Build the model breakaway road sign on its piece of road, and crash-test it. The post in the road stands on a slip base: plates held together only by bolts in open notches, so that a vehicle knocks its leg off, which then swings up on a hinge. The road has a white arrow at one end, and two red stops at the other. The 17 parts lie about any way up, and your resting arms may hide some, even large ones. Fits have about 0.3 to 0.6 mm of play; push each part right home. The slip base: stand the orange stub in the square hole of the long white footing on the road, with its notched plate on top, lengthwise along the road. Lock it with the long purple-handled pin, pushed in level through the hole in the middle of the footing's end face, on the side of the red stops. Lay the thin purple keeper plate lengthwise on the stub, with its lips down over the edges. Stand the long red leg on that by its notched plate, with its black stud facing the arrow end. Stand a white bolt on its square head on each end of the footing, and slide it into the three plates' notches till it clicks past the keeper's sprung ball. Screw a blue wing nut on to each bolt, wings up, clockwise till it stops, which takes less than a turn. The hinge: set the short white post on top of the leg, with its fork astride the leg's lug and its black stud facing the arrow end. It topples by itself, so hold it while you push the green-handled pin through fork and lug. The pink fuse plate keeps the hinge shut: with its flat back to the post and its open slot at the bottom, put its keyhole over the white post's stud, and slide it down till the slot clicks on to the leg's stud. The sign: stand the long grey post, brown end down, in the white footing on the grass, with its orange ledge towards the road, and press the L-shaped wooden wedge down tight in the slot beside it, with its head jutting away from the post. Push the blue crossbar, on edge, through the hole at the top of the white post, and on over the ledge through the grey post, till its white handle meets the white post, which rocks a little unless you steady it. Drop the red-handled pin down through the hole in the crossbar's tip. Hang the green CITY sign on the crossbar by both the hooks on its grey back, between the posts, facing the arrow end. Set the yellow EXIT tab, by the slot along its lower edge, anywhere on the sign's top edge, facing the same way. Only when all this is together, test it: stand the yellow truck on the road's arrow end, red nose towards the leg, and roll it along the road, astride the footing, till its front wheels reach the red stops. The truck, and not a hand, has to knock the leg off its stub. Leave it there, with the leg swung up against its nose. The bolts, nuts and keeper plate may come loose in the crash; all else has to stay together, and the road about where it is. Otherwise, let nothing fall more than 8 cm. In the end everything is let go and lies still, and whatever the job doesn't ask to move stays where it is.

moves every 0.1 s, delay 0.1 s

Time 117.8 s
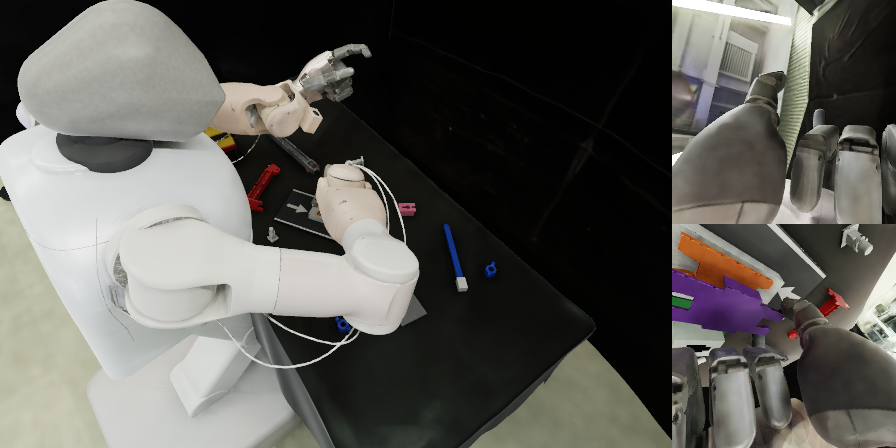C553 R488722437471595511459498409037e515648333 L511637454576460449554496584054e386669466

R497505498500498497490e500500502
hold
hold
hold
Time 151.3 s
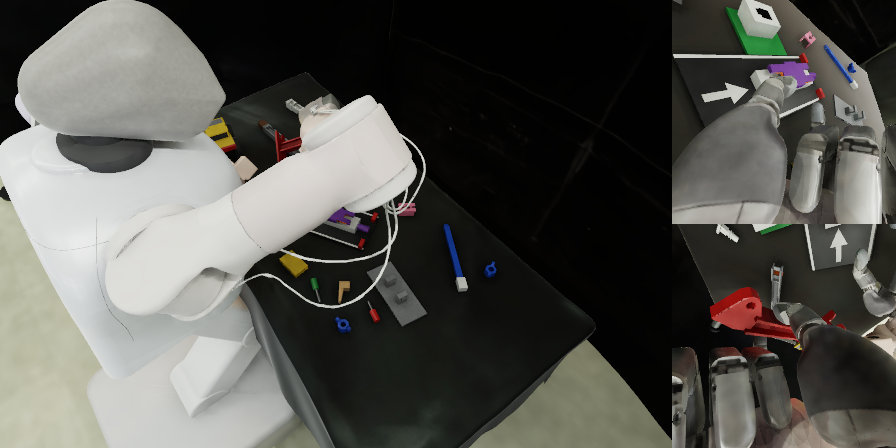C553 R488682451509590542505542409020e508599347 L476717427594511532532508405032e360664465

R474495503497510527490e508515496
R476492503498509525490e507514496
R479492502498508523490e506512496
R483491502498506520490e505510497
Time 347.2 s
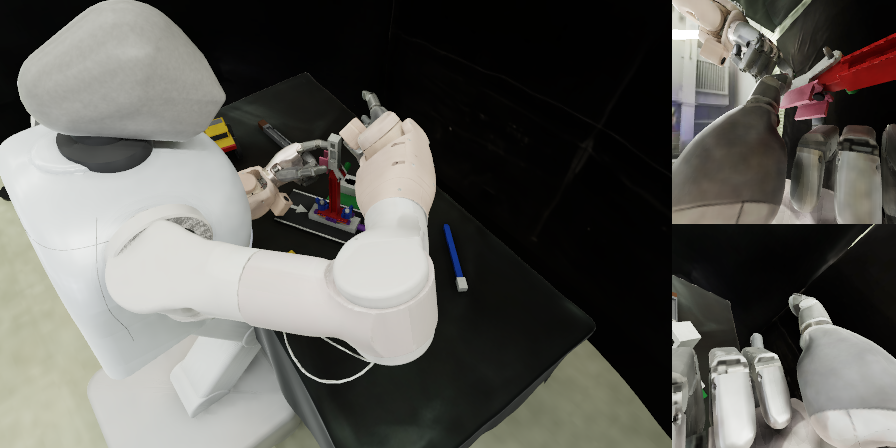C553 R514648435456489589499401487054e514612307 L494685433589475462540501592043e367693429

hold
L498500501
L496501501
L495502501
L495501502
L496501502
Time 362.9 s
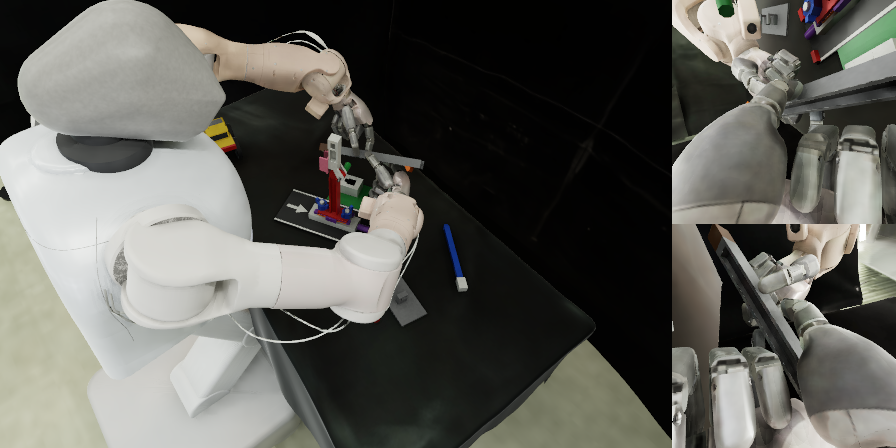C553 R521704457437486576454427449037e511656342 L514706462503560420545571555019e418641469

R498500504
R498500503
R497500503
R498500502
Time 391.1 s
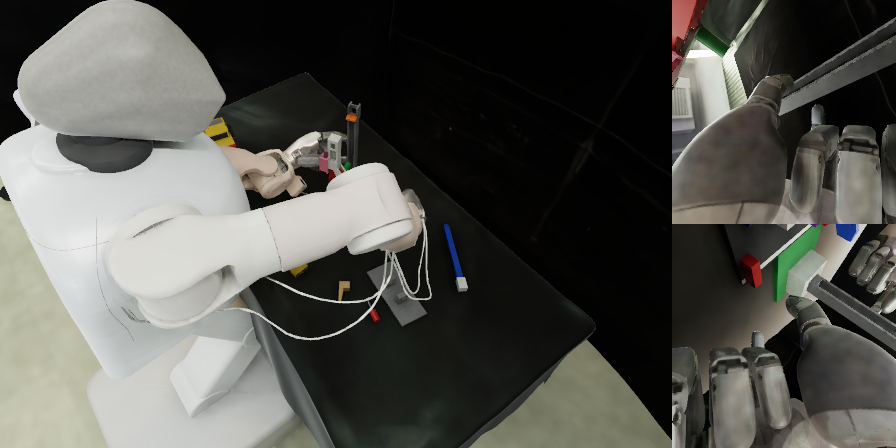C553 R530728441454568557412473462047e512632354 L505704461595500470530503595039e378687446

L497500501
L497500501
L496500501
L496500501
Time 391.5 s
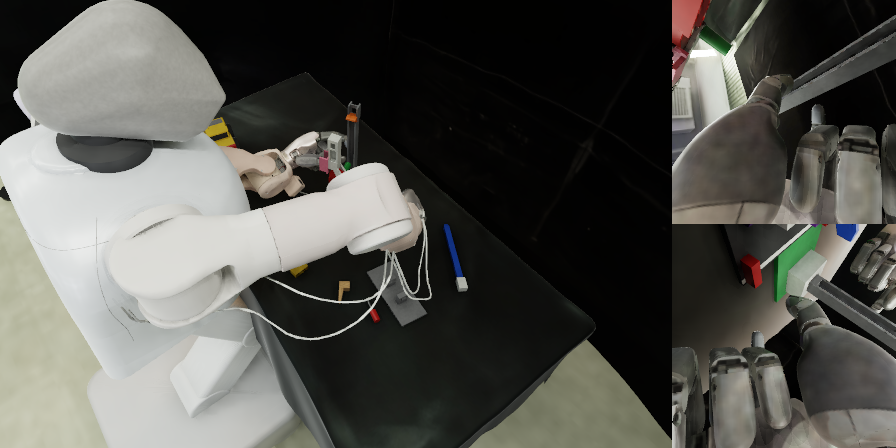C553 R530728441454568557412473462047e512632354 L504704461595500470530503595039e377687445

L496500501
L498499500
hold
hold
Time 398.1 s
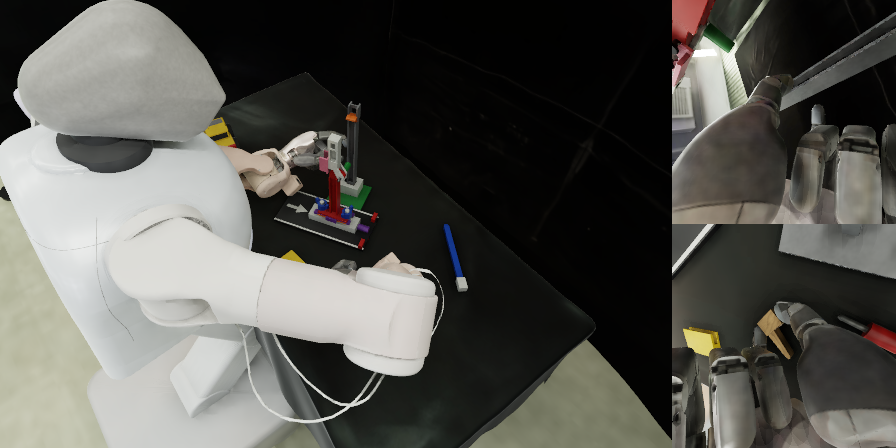C553 R505737382500571570600504495023e517631311 L502704461595500470530503595039e376687446

R500498500500500499489e498503493
R500497500500500499489e498502492
R500492500
R500487500
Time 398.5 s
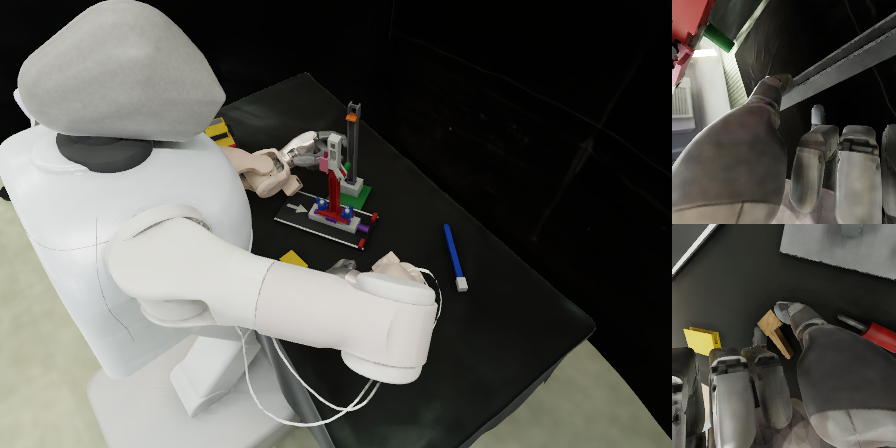C553 R505736383501571570600503495023e516631309 L502704461595500470530503595039e376687446

R501486500
R500490500
R500496500
hold
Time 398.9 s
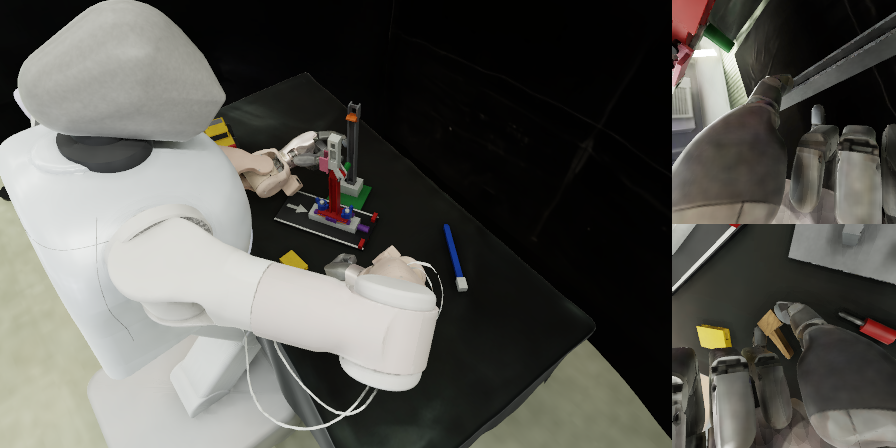C553 R505731383501571570600503495023e516629307 L502704461595500470530503595039e376687446

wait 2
Re500501500
R500500500500497498490e500501500
R501501501501494495490e500500501
R502501501501491492490e500500501
R503500502502489490490e500500500
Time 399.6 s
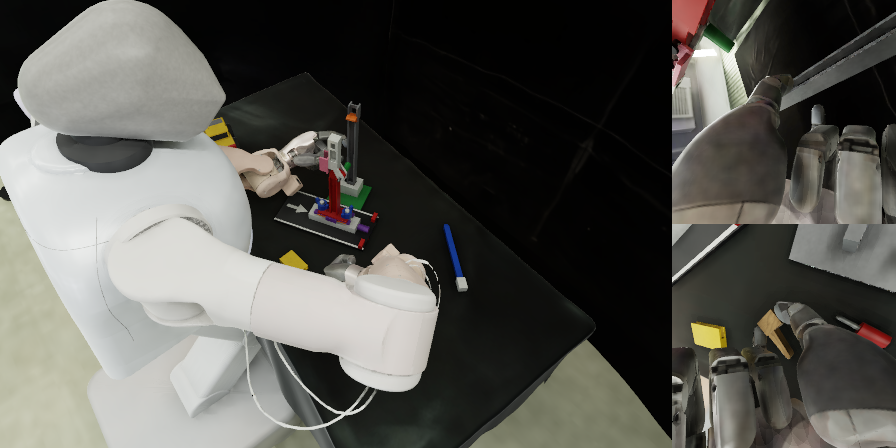C553 R505731383501571571600498502023e516629307 L502704461595500470530503595040e376687446

R504500503502487488490e500501500
R507500505502486486490e500501500
R510499506503485483490e500500501
R513497508504483481490e500500500
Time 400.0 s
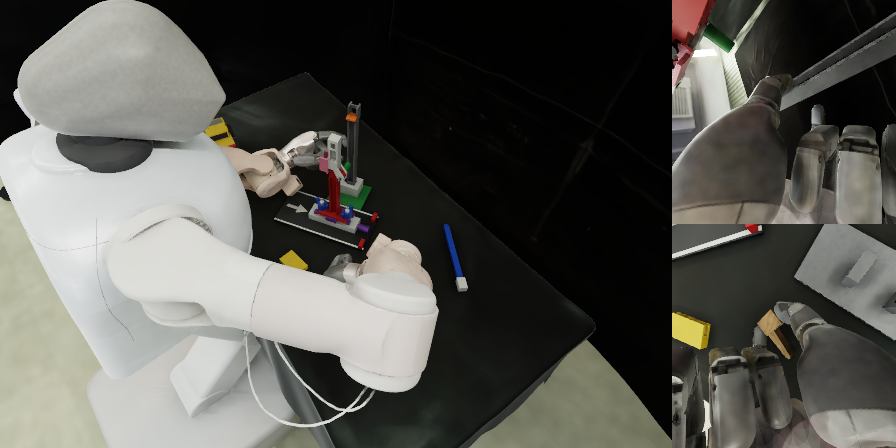C553 R508731384500569573595478522023e516629307 L502704461595500470530503595040e376687446

R517495512504483480490e500501500
R519494514505483478490e500501501
R521490516506482476490e500500500
R524486520506483475490e500500500
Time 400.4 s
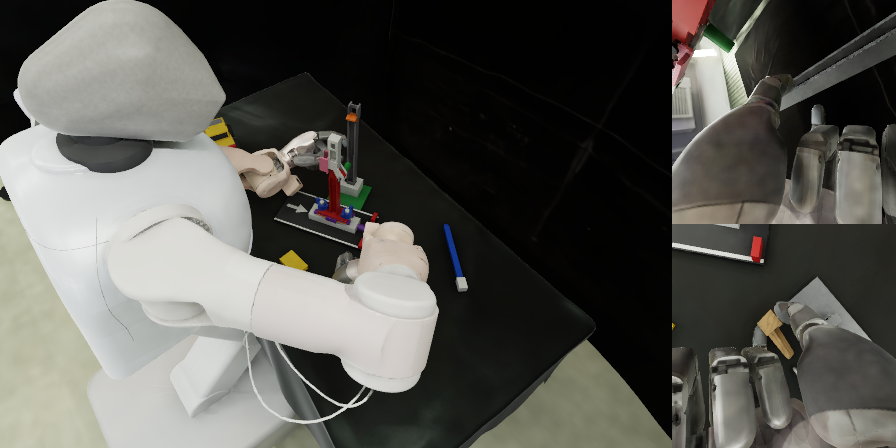C553 R516729389501563577574447542023e516629307 L502704461595500470530503595040e376687446

R526482523507483474490e500500501
R525477525507483474490e500500500
R525472528508484473490e500501500
R524470528508486473490e500500500
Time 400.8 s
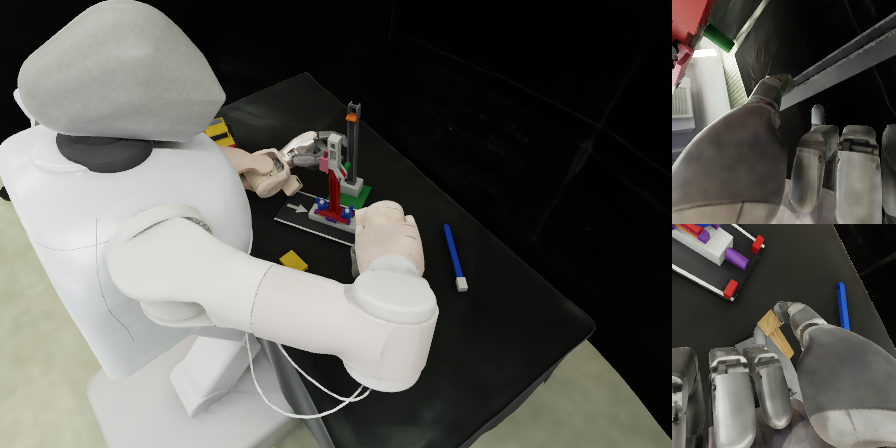C553 R527719400504554584534420549023e516629307 L502704461595500470530503595040e376687446

R522465529509486474490e500500500
R520462529509487474490e500500500
R517460528509488475490e500500500
R513460526509489477490e500500500
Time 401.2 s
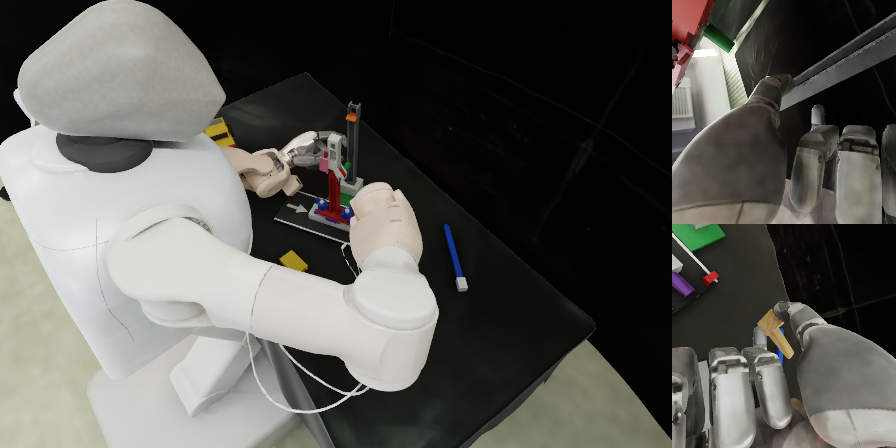C553 R537704412505540591489409541023e516629307 L502704461595500470530503595040e376687446

R509460524509491479490e500501500
R507462521508492480490e500501500
R505466517506493482490e500500500
R503470514506494485490e500500500
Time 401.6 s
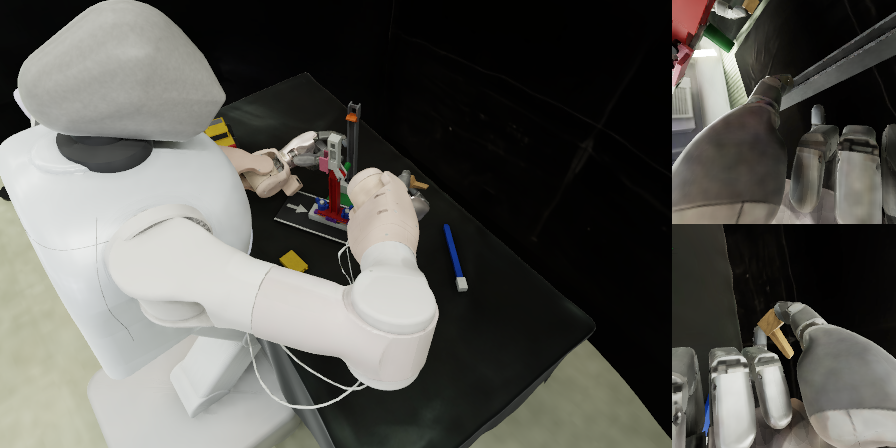C553 R541687422503527596456414526023e516630307 L502704461595500470530503595040e376687446

R501475511505495488490e500500500
R500482508503497492490e500500500
R500490504502498496490e500500500
R500496502e500500500
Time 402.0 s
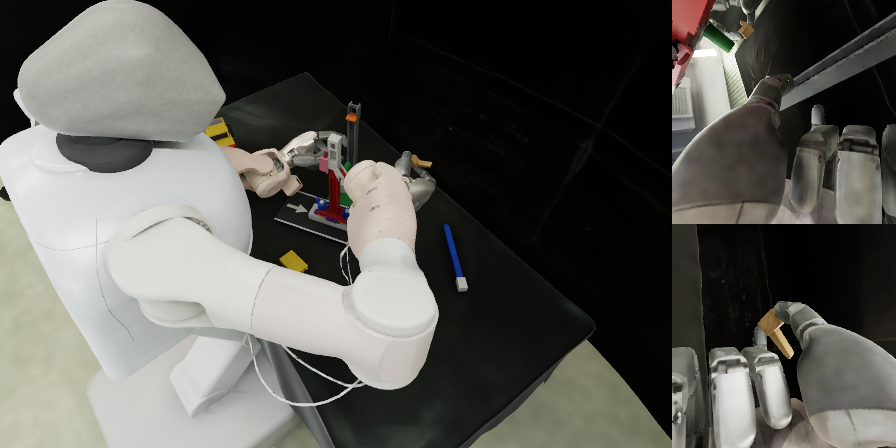C553 R541677426501521598442421518023e516630307 L502704461595500470530503595040e376687446

hold
hold
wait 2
R499499501e500501500
R500495503501499497490e500501500
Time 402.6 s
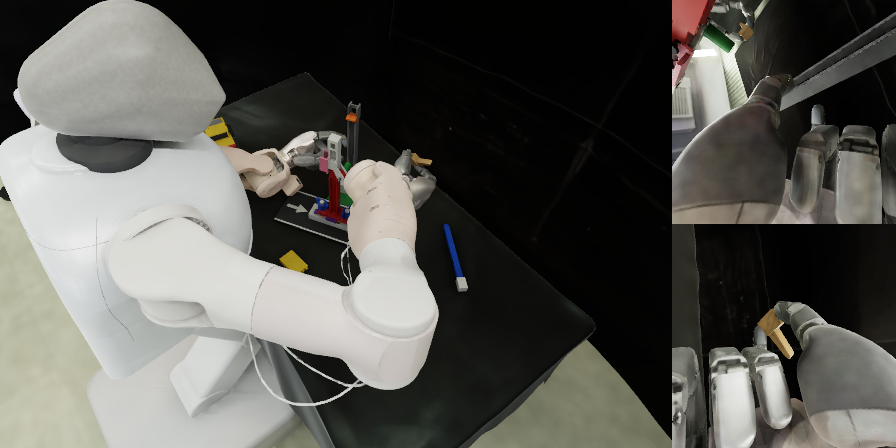C553 R541677427500521598441421517023e516630307 L502704461595500470530503595040e376687446

R500489505503498493490e500501500
R499482508504497490490e500502500
R498477510505496488490e500503501
R497472511506495485490e500503501
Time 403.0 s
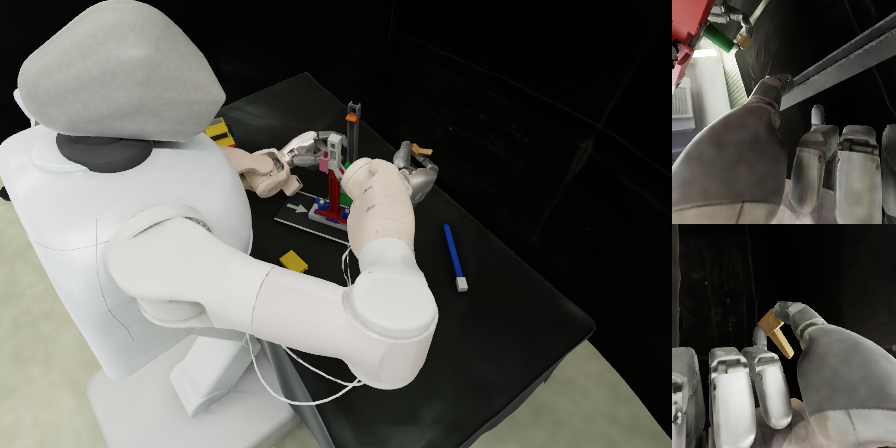C553 R541671429499516599431428511023e516630307 L502704461595500470530503595040e376687446

R495467512507494483490e500504500
R493463512509494481490e500505501
R490460511510493479490e500505501
R486456510510493477490e500505501
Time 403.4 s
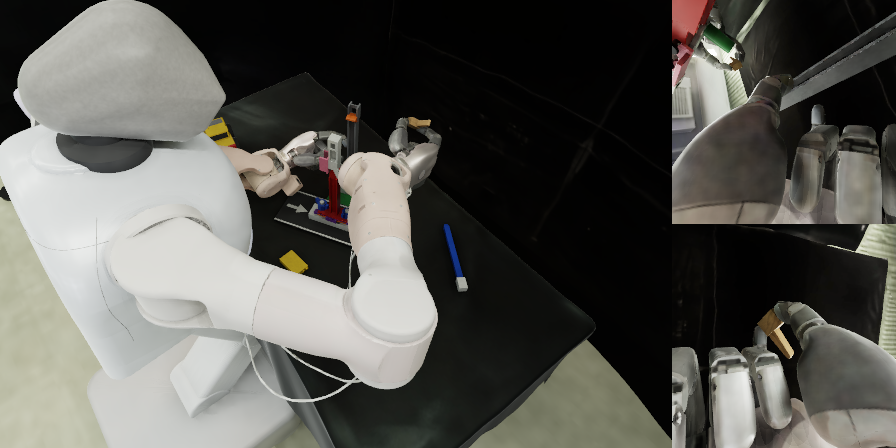C553 R539656434493505600414450496023e516632308 L502704461595500470530503595040e376687446

R482454509511493476490e500506501
R479453506512493475490e500506501
R475453503512493474490e500506501
R472453501512494473490e500506501
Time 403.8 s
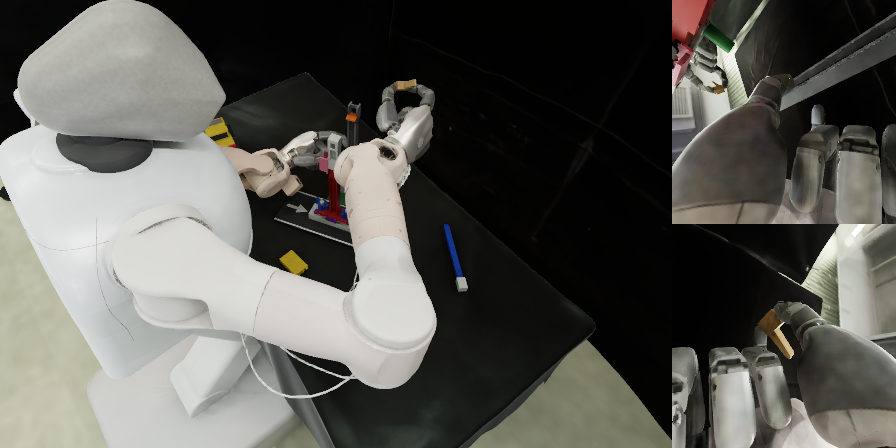C553 R530635437482493598403487481023e516634308 L502704461595500470530503595040e376687446

R469456498512494472490e500507501
R466459495513494472490e499507500
R464464492512495473490e499506500
R463468490512495473490e499506500
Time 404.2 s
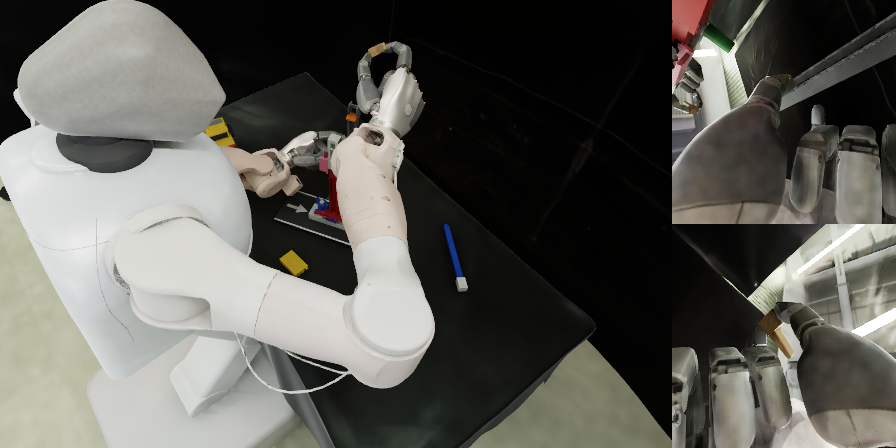C553 R516617436468486594409533474023e516637308 L502704461595500470530503595040e376687446

R465473489512496473490e499506500
R465478488511497473490e499506500
R466483487510497475490e499506499
R468488488509497476490e499506500
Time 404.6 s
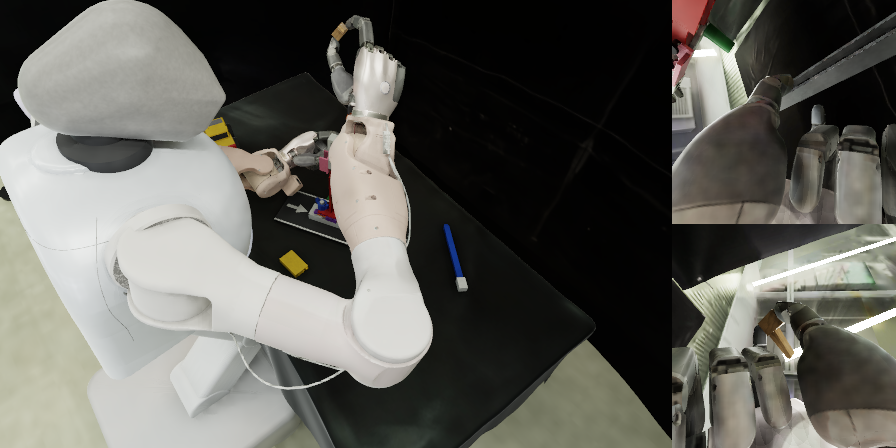C553 R500606431457486589432571479023e516640308 L502704461595500470530503595040e376687446

R471491489508498477490e499505500
R474495490508499479490e499505500
R477498491507499482490e499504500
R481499492506500484490e499504499
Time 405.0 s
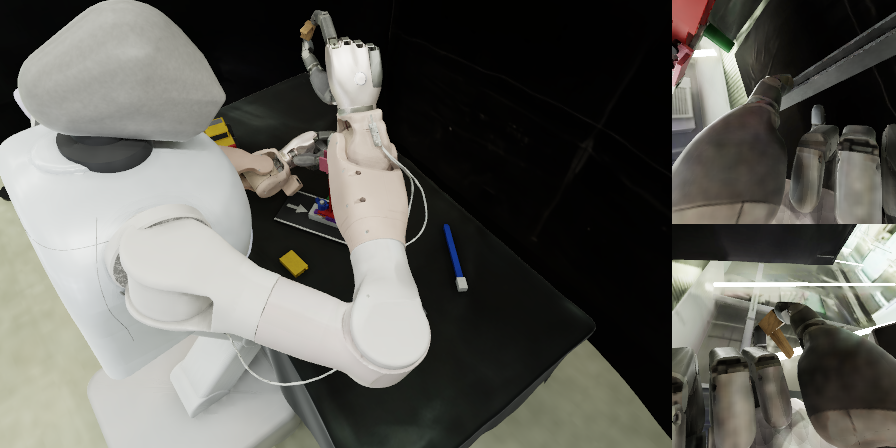C553 R488603426450491586461591487023e515642308 L502704461595500470530503595040e376687446

R485500493505500486490e499503499
R488501494504500489490e499503499
R491501496502500492490e499502500
R495500498501500496490e500501500
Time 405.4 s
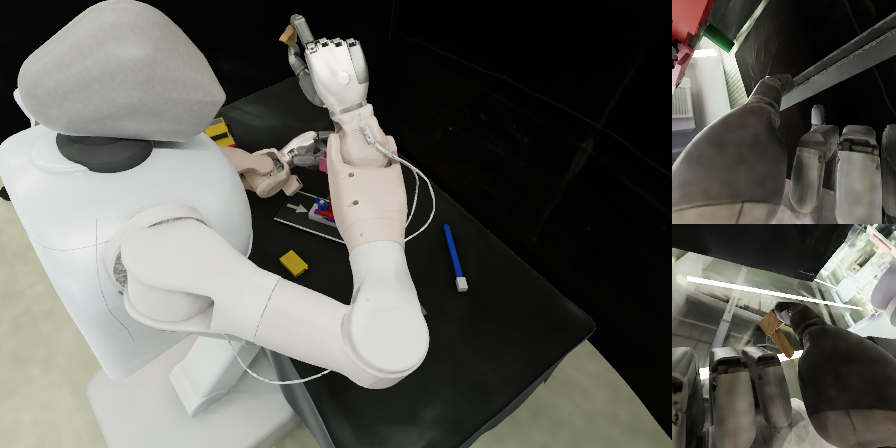C553 R482603423449495586479597493023e515643308 L502704461595500470530503595040e376687446

Re500500500
hold
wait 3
L500497503499501500500e499498503
L499488510497503499500e497493511
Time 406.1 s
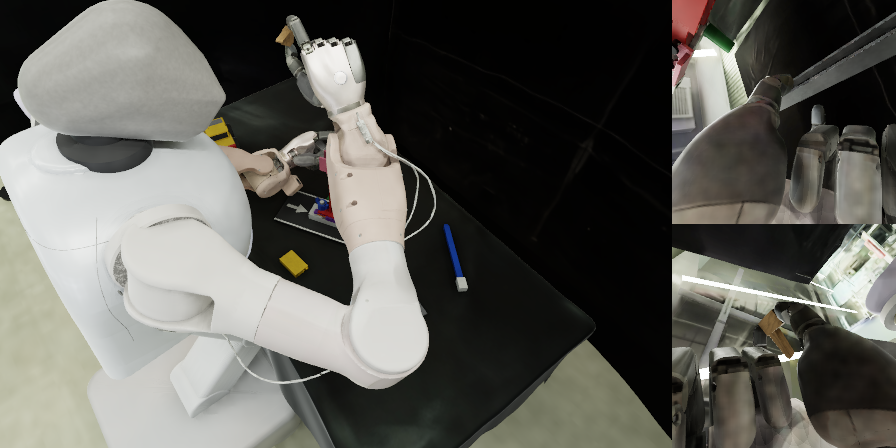C553 R481603423449496586481598494023e515643308 L502704461595500470530503595040e375687447

L497476518493506499500e493486520
L495465521491510498500e490480526
L493458521490511497500e489475528
L491453517490512497500e488473527
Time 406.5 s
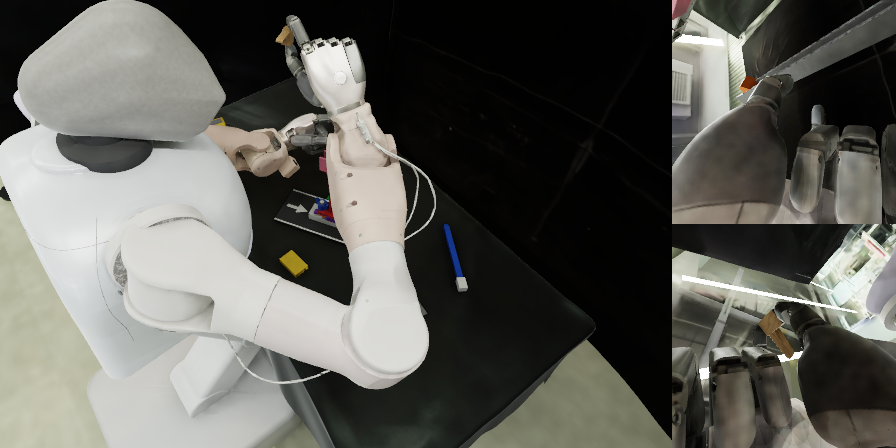C553 R481603423449495586481598494023e515643308 L501692469591493460541513590040e372680454

L490456512492511498500e488474523
L491462508493509498500e490479517
L494477504496506498500e494487510
L498492502e498495504
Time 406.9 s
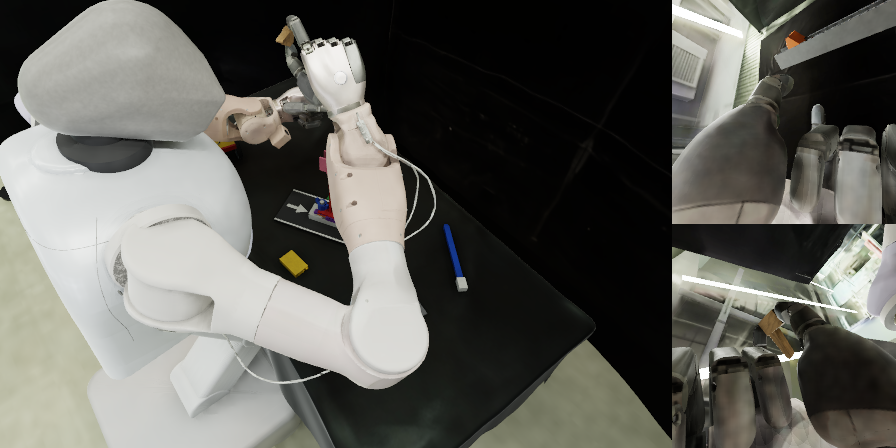C553 R481603423449495586481598494023e515643308 L497676473584484448554522581040e368671463

hold
hold
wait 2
L501496497498502500500e501499501
L505485490495507499500e504497504
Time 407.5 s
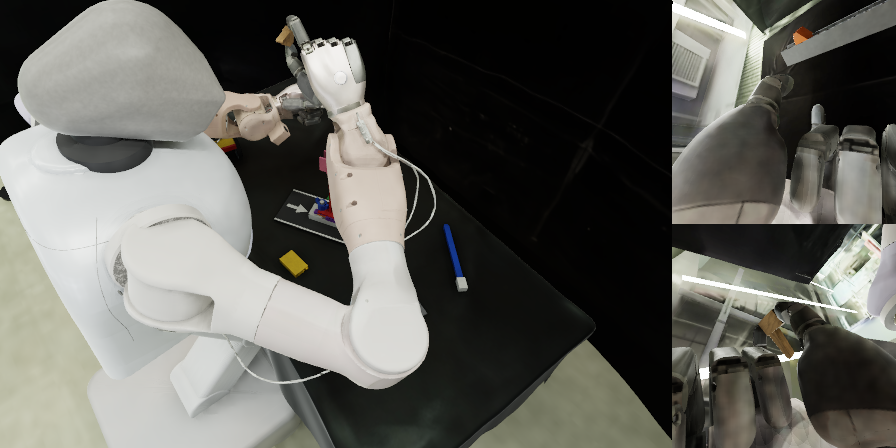C553 R481603423449495586481598494023e515643308 L497674473583483447556523580040e368670464

L509470480491513497500e509494507
L509456471487519495500e513491509
L506444463486525493500e515488511
L499435457486529492500e517486512
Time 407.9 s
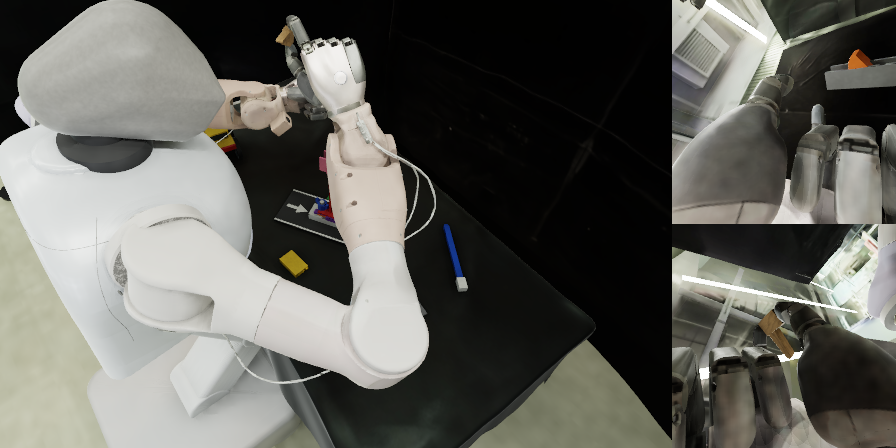C553 R481603423449495586481598494023e515643308 L500659463567469432574530560040e372667467

L490430454487532491500e517484512
L481429455489533490500e517482512
L474431459491532490500e515482511
L469439465493529490500e513483509
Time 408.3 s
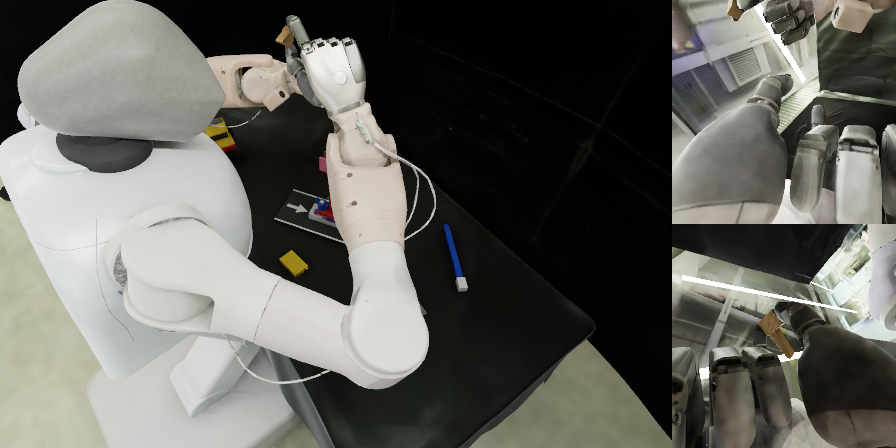C553 R481603423449495586481598494023e515643308 L495629443524448418596525512040e379660472

L469450472495525491500e510485507
L475464480497519493500e508488505
L484479489498511496500e504493503
L494493496499504499500e501497501
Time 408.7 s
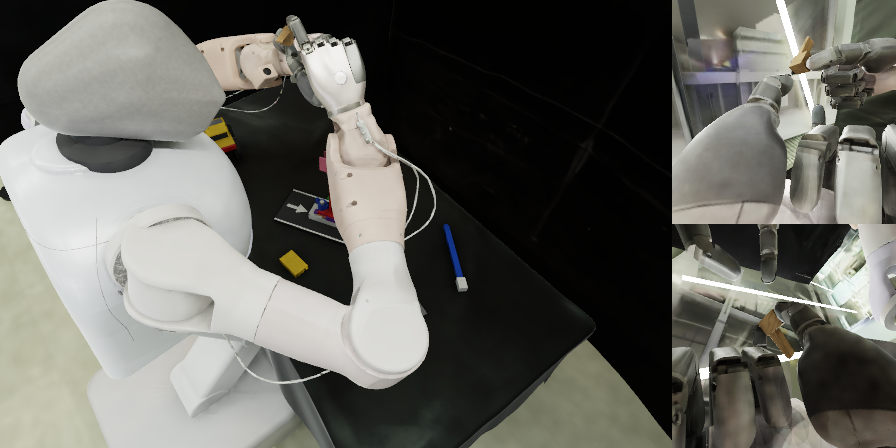C553 R481603423449495586481598494023e515643308 L483610433490441420597513478040e383654475

hold
hold
hold
hold
L500500500500500500489
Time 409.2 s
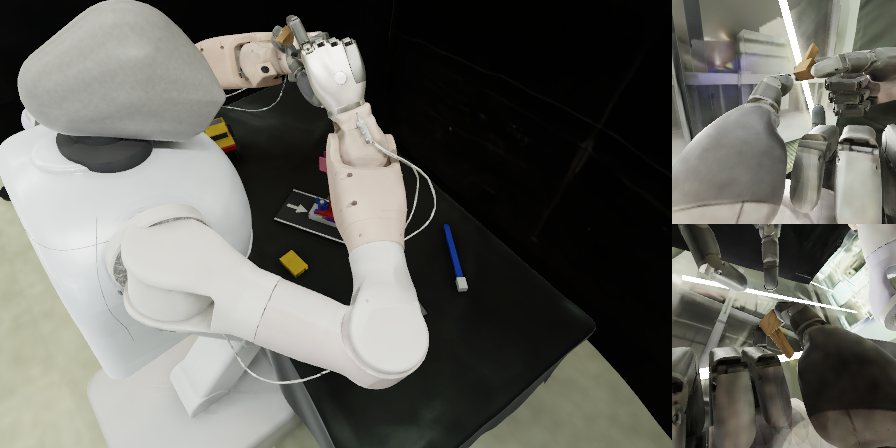C553 R481603423449495586481598494023e515643308 L482609432488441420596513476040e383654475

L500500500500500500489
hold
hold
hold
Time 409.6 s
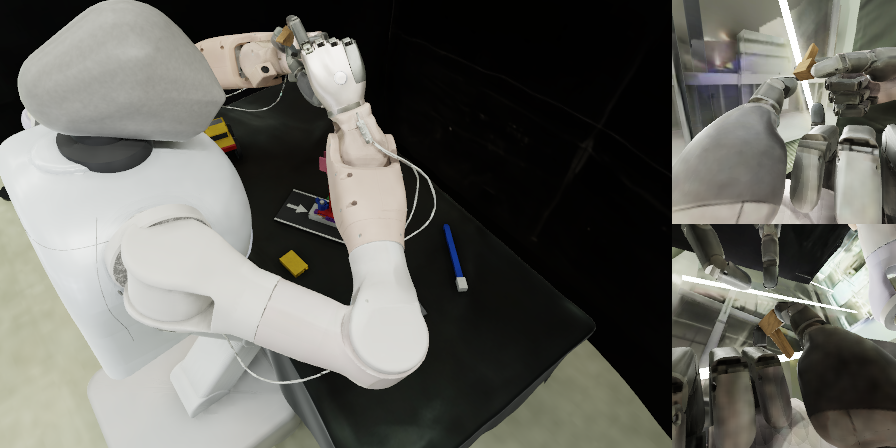C553 R481603423449495586481598494023e515643308 L482609432488441420596513476031e383653475

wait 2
L499496495
L498492491501501500500
L497491490
L497491489500501500500
L499496494
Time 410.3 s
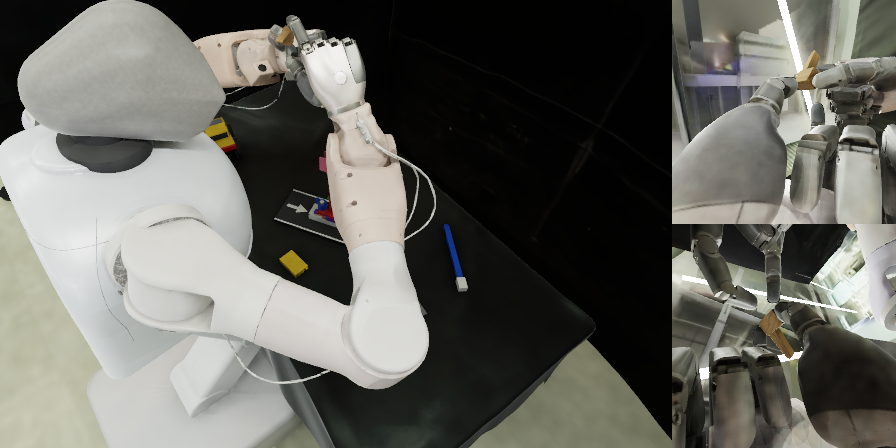C553 R481603423449495586481598494023e515643308 L481606429487441420596513475031e383653475

L499496494
L499493491
L499494492
L499495493
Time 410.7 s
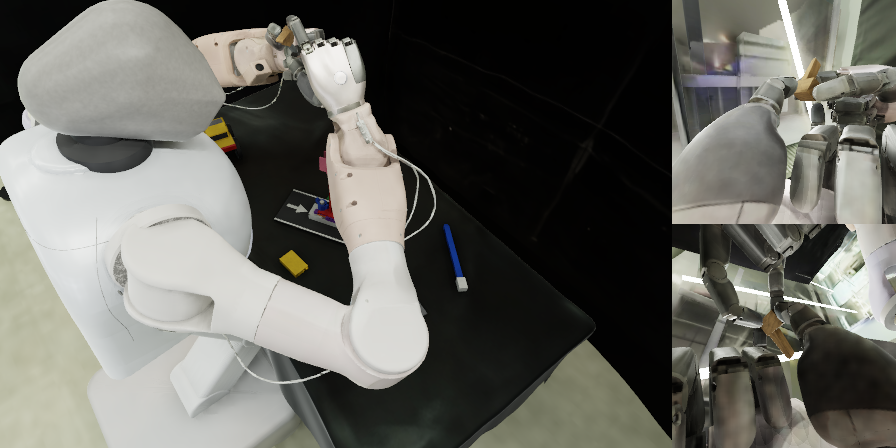C553 R481603423449495586481598494023e515643308 L481604425486441420596513474031e383652475

L499494492
L499496495
hold
L501501500500500501483
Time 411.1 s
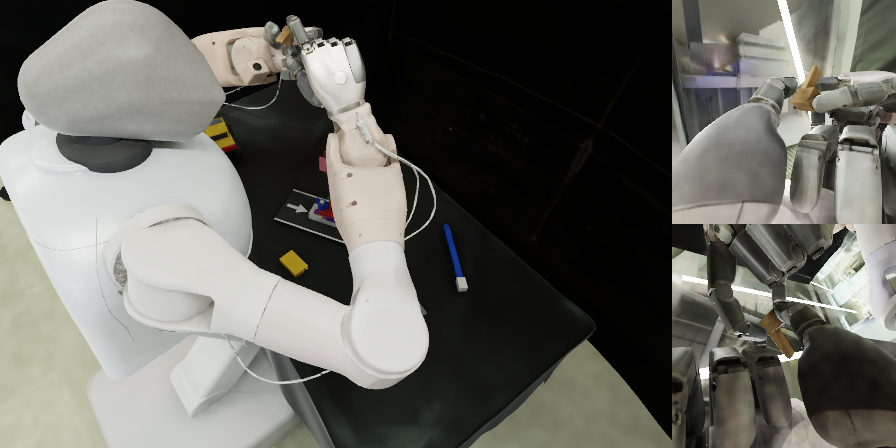C553 R481603423449495586481598494023e515643308 L480602423486441420596513474031e384652476

L501501500500500501483
hold
hold
hold
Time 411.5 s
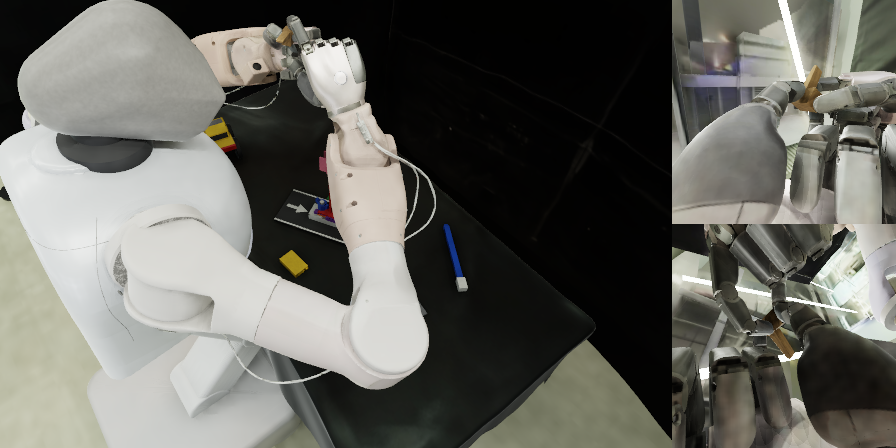C553 R481603423449495586481598494023e515643308 L480602423486441421596513474014e384652476

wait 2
L500500500500500500487
L500500500500500500487
L500500500500500500489
L500500500500500500489
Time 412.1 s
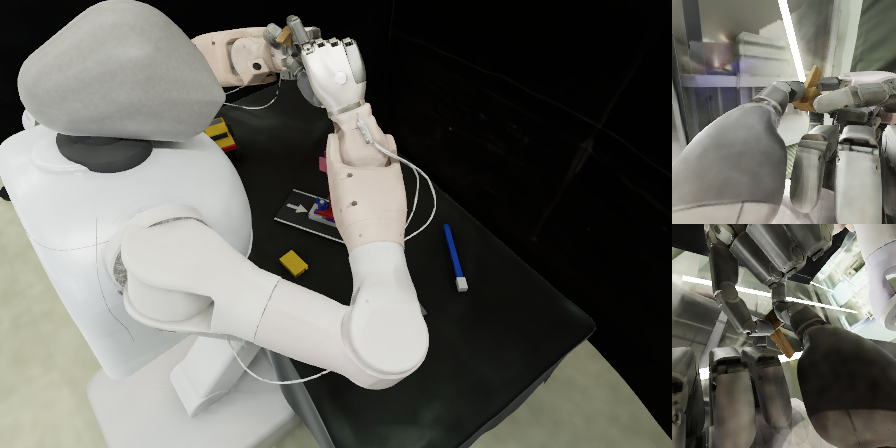C553 R481603423449496586481598494023e515643308 L480602423487441420596513474013e384652476

L500500500500500500489
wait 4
R500500500500500500518
R500500500500500500518
R500501500500500500511
hold
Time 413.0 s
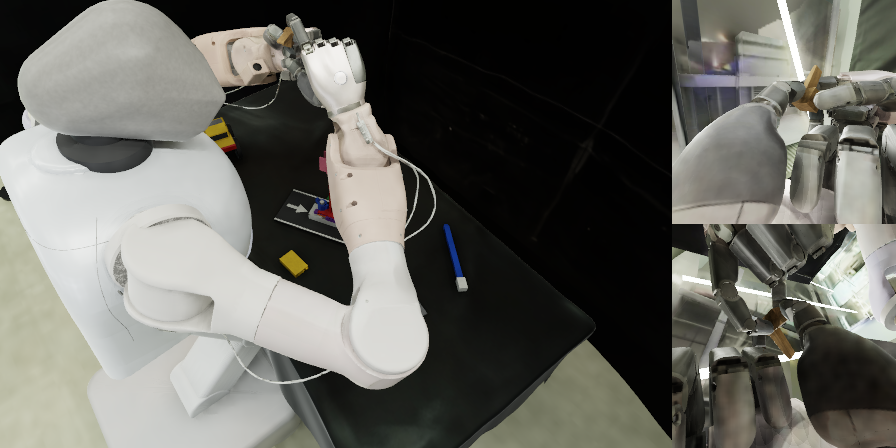C553 R481603423449495586481598494035e515643308 L480602423487441420596514474013e384652476

hold
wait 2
R501500498
R502500497
R504500495
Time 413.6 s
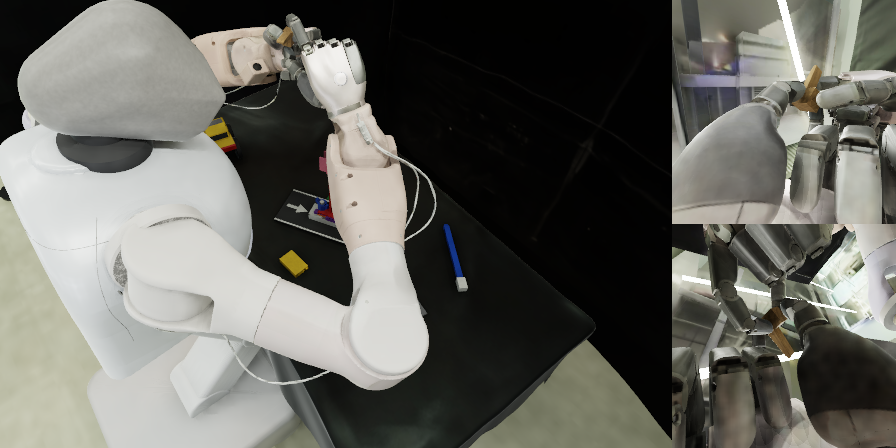C553 R481603423449495586481598494036e515643307 L480602423487441420596514474013e384652476

R504500494
R504501494e496510496
R503501496e496512498
R502502497
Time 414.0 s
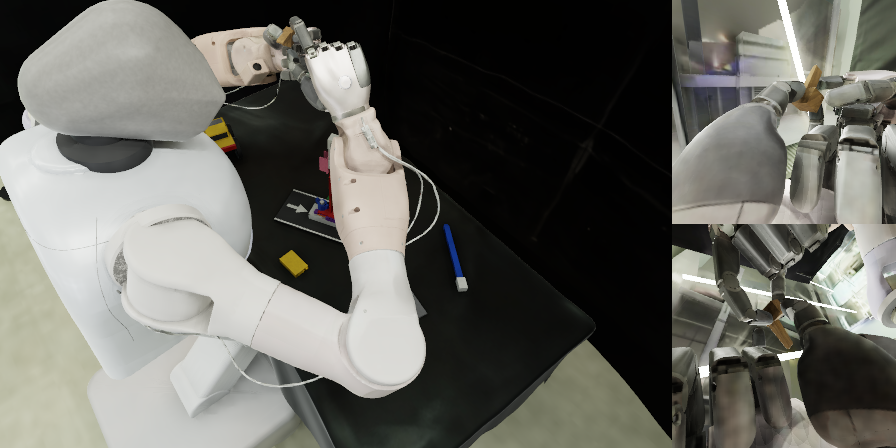C553 R483603420449495586481598494036e514645305 L480602423487441420596514474013e384652476

R502500496
R503500496
R502501496
R502501497e497508498
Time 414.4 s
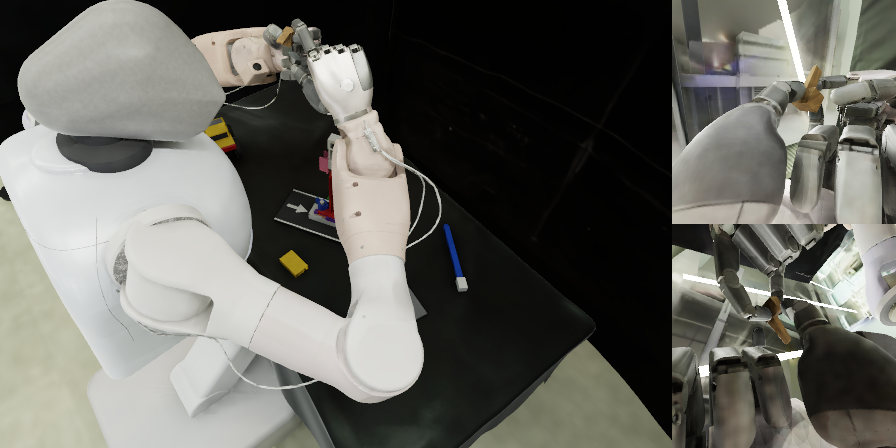C553 R484603419449495586481598494036e513646304 L480602423487441420596514474013e384652476

R502500497e497510499
R502501497
R502501497
R502501497
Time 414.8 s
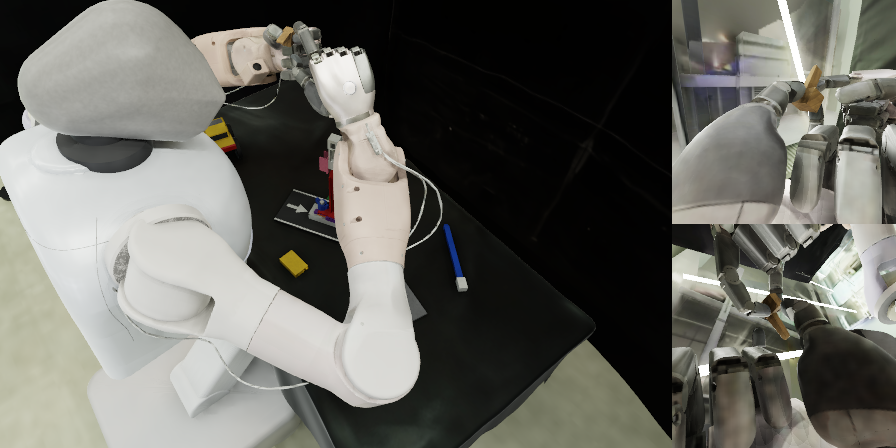C553 R485604417449495586481598494036e512648303 L480602423487441420596514474013e384652476

R501501497
R502500497
R502500497e498507499
R502500497e497508499
